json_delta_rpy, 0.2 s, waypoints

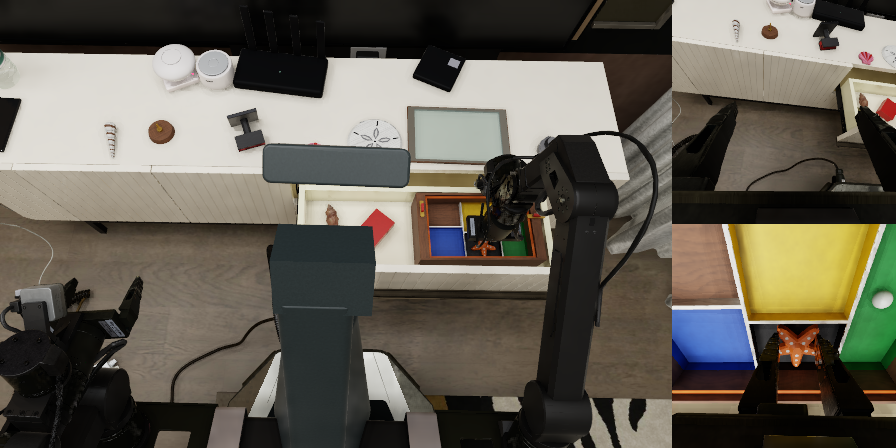R 340 -330 92, 1 -1 -100, 0 -100 1, 32. L 153 331 376, 91 -1 -41, 6 -99 14, 101. Camera -5 -12 1069, 36 0 -93, 3 -100 1

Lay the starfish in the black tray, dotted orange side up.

{"right": {"position": {"x": -1.3, "y": 0.9, "z": -5.0}, "rotation": {"roll": 0.5, "pitch": 0.5, "yaw": -0.4}, "grip": 0.46}, "left": {"position": {"x": -0.1, "y": -0.2, "z": -0.3}, "rotation": {"roll": 0.0, "pitch": 0.1, "yaw": -0.1}}}
